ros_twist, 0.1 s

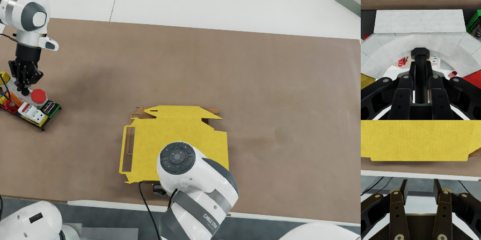R 166 5 116, 0 -1 -100, 6 -100 1, 43. L 500 595 99, -69 27 -67, -38 -92 2, 17. Camera 8 1 965, 43 2 -90, 7 -100 2

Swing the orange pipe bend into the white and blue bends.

right_twist: {linear: {x: 0.000, y: 0.000, z: 0.000}, angular: {x: 0.00, y: 0.00, z: 0.00}}
right_gripper: {position: 0.044}
left_twist: {linear: {x: -0.012, y: -0.003, z: 0.029}, angular: {x: 0.00, y: 0.00, z: 0.00}}
left_gripper: {position: 0.000}
